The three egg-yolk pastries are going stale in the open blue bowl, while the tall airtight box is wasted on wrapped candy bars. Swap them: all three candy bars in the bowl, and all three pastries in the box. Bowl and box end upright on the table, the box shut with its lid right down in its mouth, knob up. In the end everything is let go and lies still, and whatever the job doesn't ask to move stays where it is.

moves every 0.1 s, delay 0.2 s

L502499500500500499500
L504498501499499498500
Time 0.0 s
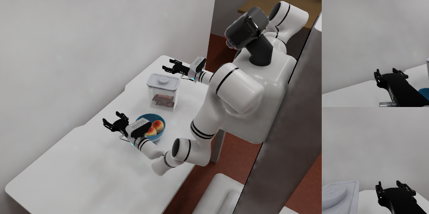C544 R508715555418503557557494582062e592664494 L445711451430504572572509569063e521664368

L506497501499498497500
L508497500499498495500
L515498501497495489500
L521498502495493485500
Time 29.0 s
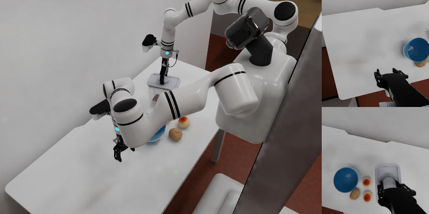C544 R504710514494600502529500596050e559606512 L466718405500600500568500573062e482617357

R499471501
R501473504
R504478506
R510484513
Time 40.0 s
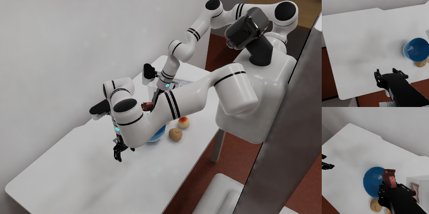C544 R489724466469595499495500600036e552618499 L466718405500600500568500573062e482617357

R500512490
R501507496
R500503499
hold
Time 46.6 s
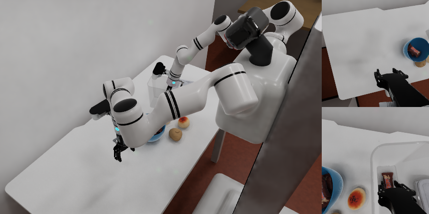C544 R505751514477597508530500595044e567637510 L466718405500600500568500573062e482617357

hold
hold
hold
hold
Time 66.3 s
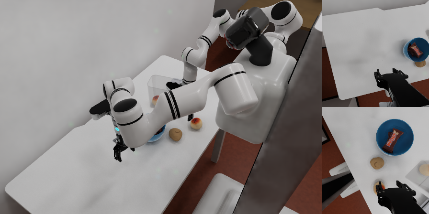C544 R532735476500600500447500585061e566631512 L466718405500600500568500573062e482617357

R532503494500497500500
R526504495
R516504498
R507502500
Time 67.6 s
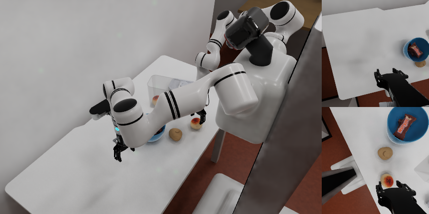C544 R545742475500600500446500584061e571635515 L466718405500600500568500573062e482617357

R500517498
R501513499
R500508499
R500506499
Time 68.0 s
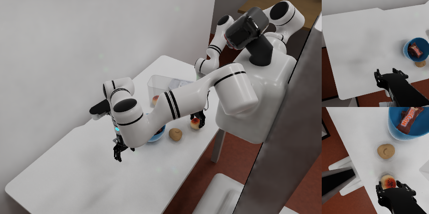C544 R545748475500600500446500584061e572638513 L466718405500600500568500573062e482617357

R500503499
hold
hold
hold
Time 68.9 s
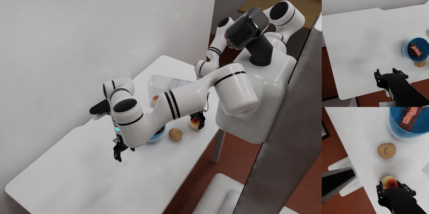C544 R545750475500600500446500584053e572640513 L466718405500600500568500573062e482617357

R500496500500500500488
R499489500500500500494
R498483500500500500494
R497475502500500501494
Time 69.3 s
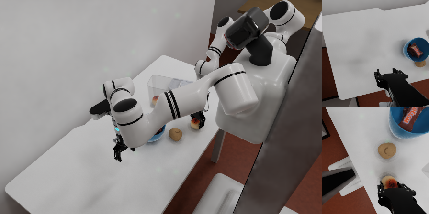C544 R545748474500600499446501584049e572638513 L466718405500600500568500573062e482617357

R496470504501500501504
R489459512
R483451518
R476449526501500502500
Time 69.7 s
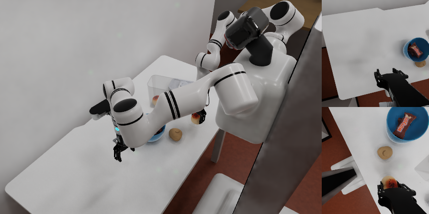C544 R544736475500600499446501584049e571631517 L466718405500600500568500573062e482617357

R474451529
R470456532502501502500
R467459534502502502500
R465466537501502502500
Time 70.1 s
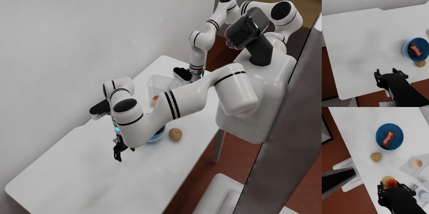C544 R534717485498600500445500584049e571618522 L466718405500600500568500573062e482617357

R463471539501501502500
R461481541
R459488540501502502500
R465497532
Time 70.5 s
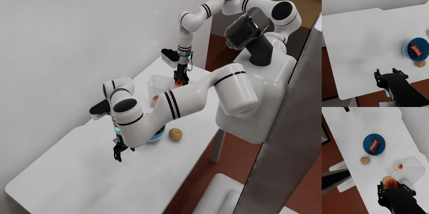C544 R519706501496600501445497584049e569611522 L466718405500600500568500573062e482617357

R471503524
R481505514
R488505507
R494502501
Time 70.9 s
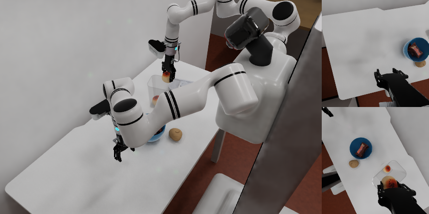C544 R508706513495600502447496585049e564612517 L466718405500600500568500573062e482617357

R497500499
R498498498
R498499499
R499499499
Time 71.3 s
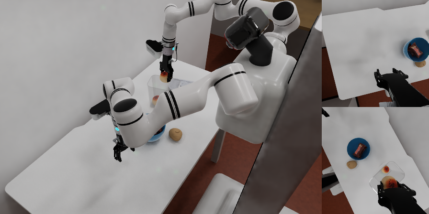C544 R506707514495600502447496585049e562613516 L466718405500600500568500573062e482617357

R499499499
R499499499
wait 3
R500505499
R500511499500500501500
R501521499
R503529500500500501500
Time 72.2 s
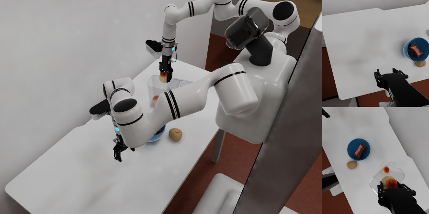C544 R505708513494600501447496585049e562614515 L466718405500600500568500573062e482617357

R504534499
R506536499
R506538498
R506538498
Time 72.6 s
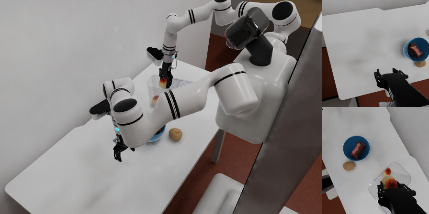C544 R506720513493600502447495585049e563621514 L466718405500600500568500573062e482617357

R506535498
R506532498
R505528498
R505525498
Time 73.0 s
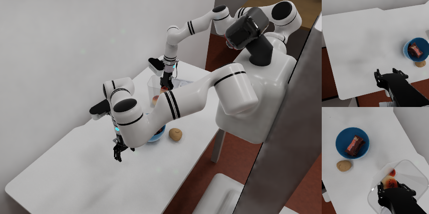C544 R507733513492600501447495585049e562628510 L466718405500600500568500573062e482617357

R504521499
R504520498
R503517498
R503514497
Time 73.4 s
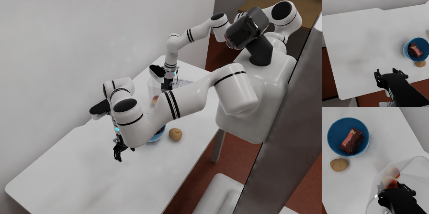C544 R508741513493600502447495584049e561633506 L466718405500600500568500573062e482617357

R503510498
R502508498
R502505499
R501502499
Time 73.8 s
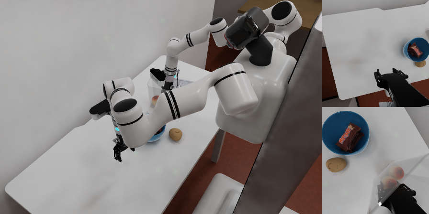C544 R509745513493600502447495584049e560636502 L466718405500600500568500573062e482617357

hold
hold
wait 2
R501501500500500500514
R500501500500500500513
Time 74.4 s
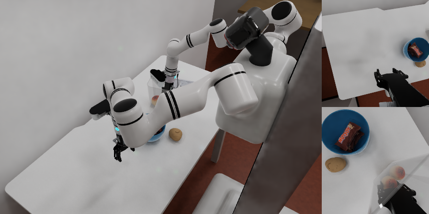C544 R509746512493600501447495585049e560636502 L466718405500600500568500573062e482617357

R501498500500500500509
R500496501
R500490503
R501484504
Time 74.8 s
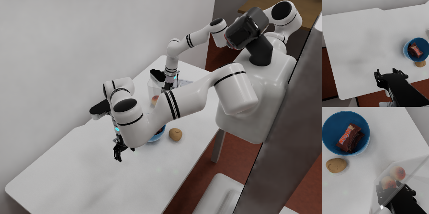C544 R508745512493600501447495585061e561635503 L466718405500600500568500573062e482617357

R499475505
R499470506
R497460507
R496452506
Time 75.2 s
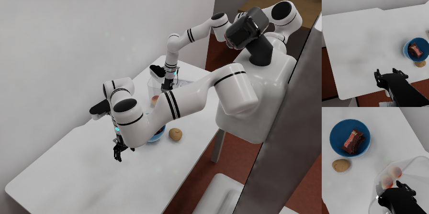C544 R508736512493600501447496585061e562630509 L466718405500600500568500573062e482617357

R494445506
R494442505501501500500
R496456501501504500500
R499471497501506500500
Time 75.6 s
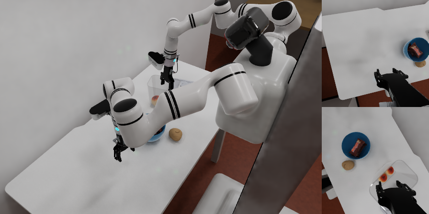C544 R507716513494600501448496585061e564620515 L466718405500600500568500573062e482617357

R503481489500507500500
R502483484500509500500
R506489469500517500500e499498499
R509493455499525500500e495502495
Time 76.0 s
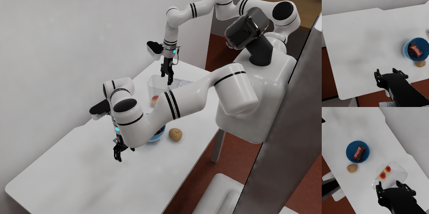C544 R508707509494600502459496591061e563614517 L466718405500600500568500573062e482617357

R512504446498529499500
R512510447499532498500
R511516447499532498500
R511520449499532499500
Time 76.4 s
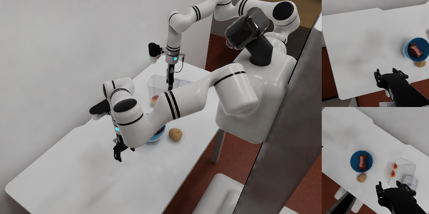C544 R511707489496600502505498600061e561615513 L466718405500600500568500573062e482617357

R512526451499533499500
R511530452498532499500
R510538455498531499500
R509544457498531499500
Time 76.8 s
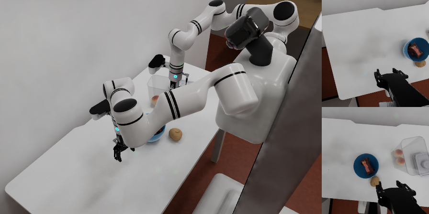C544 R516717470498600501554500584061e555622504 L466718405500600500568500573062e482617357

R509542469499522498500
R507537480499514498500
R503525492499509499500
R503516496500504500500
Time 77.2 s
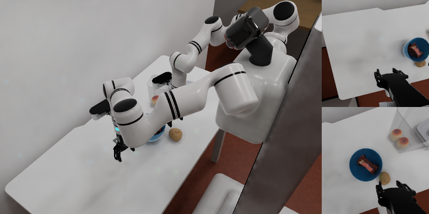C544 R518733458500600500580500560061e554632494 L466718405500600500568500573062e482617357

R501508500
R501503500
hold
hold
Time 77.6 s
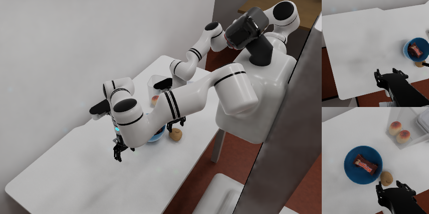C544 R518737457500600500582500557061e554635491 L466718405500600500568500573062e482617357

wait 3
R500507502500494500500
R499514502500488500500
R500519500499491499500
R501522498499496499500
R502520498
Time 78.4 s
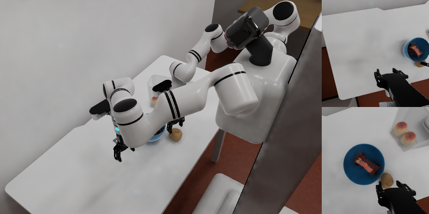C544 R518741458500600500575500566061e555637490 L466718405500600500568500573062e482617357

R502517497
R501512498
R501508499
R500504499e497497498
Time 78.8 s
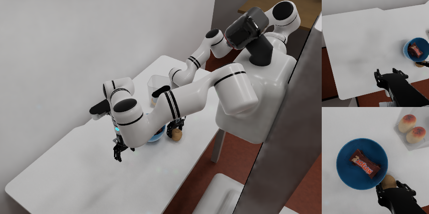C544 R518748458500600500574500567061e555640486 L466718405500600500568500573062e482617357

Re497496499
R498499499
R498499500
hold
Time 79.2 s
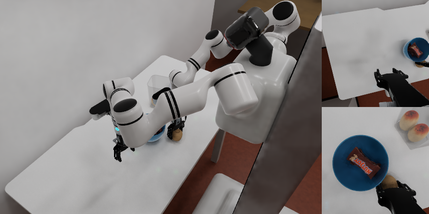C544 R519750458501600500574500567061e555640485 L466718405500600500568500573062e482617357

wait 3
R500500500500500500494
R500500500500500500494
R500499500500500500488
R500499500500500500488
R500497500500499500488
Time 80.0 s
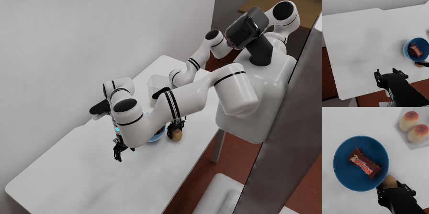C544 R518749458500600500574500567054e555640485 L466718405500600500568500573062e482617357

R500496499500499500488
R500490500500500500494
R500484500500500500494e494485509
R499473502500501501494e492477515
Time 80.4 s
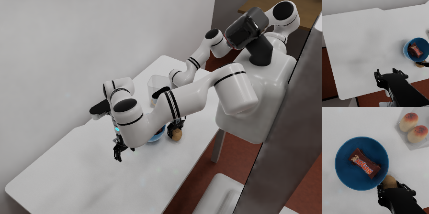C544 R518747458500600500574500567051e554638487 L466718405500600500568500573062e482617357

R498464504501501501504
R497453514501502501500
R495445520501504502500
R491446533502506502500
